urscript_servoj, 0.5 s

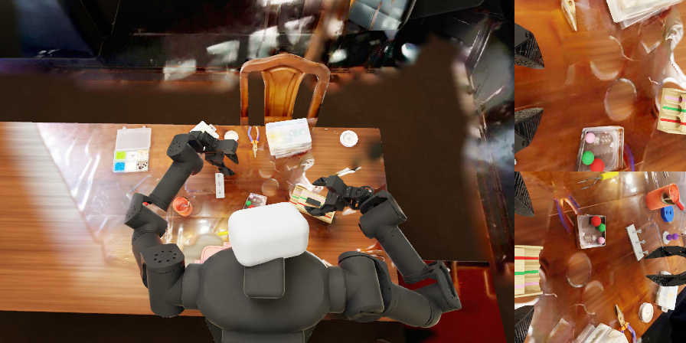R joints 16 -53 -1 -135 -18 43 50, 340 -170 158, 26 66 -71, 93 -37 0, 92. L joints -41 32 -43 -78 -14 14 -82, 478 121 87, -12 -49 -87, -97 22 0, 44. Camera -5 8 1345, 35 1 -94, 2 -100 -1
servoj([0.2786, -0.9292, -0.0096, -2.3548, -0.3072, 0.7434, 0.8647]) # right
rq_move(0) # right
servoj([-0.7142, 0.5642, -0.7569, -1.3663, -0.2446, 0.2474, -1.4381]) # left
rq_move(134) # left

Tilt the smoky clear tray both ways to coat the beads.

servoj([0.1674, -0.8088, 0.1764, -2.2915, -0.1385, 0.8468, 0.8877]) # right
rq_move(132) # left
